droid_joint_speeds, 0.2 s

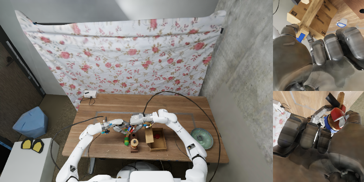R joints -15 -32 -38 -105 -19 36 49, 431 102 293, -1 29 -96, -46 -85 -26, 49, tips -63 -133 236, -59 -192 236, -29 -144 135, -8 -146 131, 11 -151 124. L joints 48 61 17 -99 -23 -26 -43, 431 123 250, -41 -67 -62, 89 -42 -14, 20, tips -66 151 222, -66 180 222, -32 151 125, -12 153 123, 9 160 116. Camera -103 62 1332, 67 0 -75, 0 -100 0

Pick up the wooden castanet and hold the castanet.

[0.01, 0.00, 0.01, -0.01, 0.01, -0.01, 0.02, 0.46, 0.000, 0.000, 0.000, 0.000, 0.000, 0.000, 0.000, 0.000, 0.000, 0.000, 0.000, 0.000, 0.000, 0.000, 0.000, 0.00, 0.00, 0.00, 0.00, 0.00, 0.00, 0.00, 1.00, 0.000, 0.000, 0.000, 0.000, 0.000, 0.000, 0.000, 0.000, 0.000, 0.000, 0.000, 0.000, 0.000, 0.000, 0.000]
